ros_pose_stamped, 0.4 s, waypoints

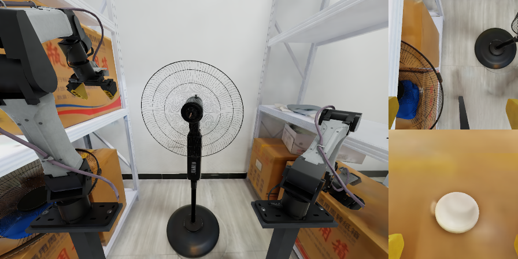R 188 -732 639, -3 -87 -49, -100 3 2, 93. L 275 361 1066, 47 1 -88, 1 -100 0, 94. Camera -308 -4 1127, 95 -3 -32, -3 -100 2
right_pose: {position: {x: 0.1882, y: -0.7319, z: 0.6389}, orientation: {x: 0.604, y: -0.615, z: 0.349, w: 0.368}}
right_gripper: {position: 0.0934}
left_pose: {position: {x: 0.2751, y: 0.3606, z: 1.0658}, orientation: {x: -0.970, y: -0.003, z: -0.241, w: 0.003}}
left_gripper: {position: 0.0940}

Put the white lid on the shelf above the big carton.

right_pose: {position: {x: 0.1871, y: -0.7837, z: 0.5943}, orientation: {x: 0.607, y: -0.613, z: 0.349, w: 0.366}}
right_gripper: {position: 0.0940}
left_pose: {position: {x: 0.2752, y: 0.3606, z: 1.0659}, orientation: {x: -0.970, y: -0.003, z: -0.242, w: 0.003}}
